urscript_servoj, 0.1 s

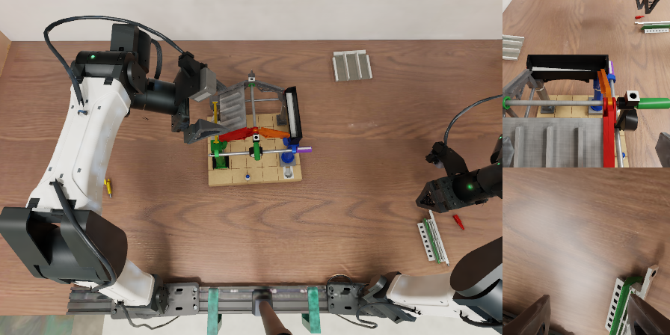R joints -35 95 71 -76 -10 -52, 216 -382 113, -2 23 -97, 23 -95 -23, 49. L joints -5 104 98 -71 60 75, 367 88 267, 8 -87 -49, -100 -9 0, 92. Camera 62 32 784, 33 -1 -94, 0 -100 0
servoj([-0.6193, 1.6574, 1.2369, -1.3214, -0.1734, -0.9135]) # right
rq_move(120) # right
servoj([-0.0855, 1.8149, 1.7078, -1.2305, 1.0541, 1.3099]) # left
rq_move(1) # left

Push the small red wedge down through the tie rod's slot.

servoj([-0.6535, 1.7190, 1.2743, -1.2968, -0.0703, -1.0044]) # right
rq_move(0) # left
